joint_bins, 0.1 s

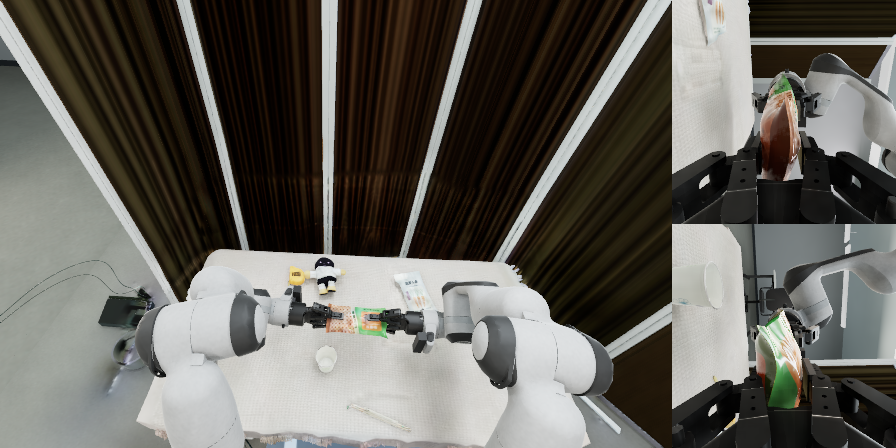R joints -16 27 9 -131 81 91 68, 468 -52 188, 0 100 0, 0 0 100, 28. L joints 18 27 -10 -130 -77 91 21, 465 63 187, -3 -100 -3, 0 -3 100, 28. Camera -45 60 1150, 70 3 -72, 6 -100 3

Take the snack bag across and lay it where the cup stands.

128 128 128 128 128 128 128 85 128 128 128 128 128 128 128 85
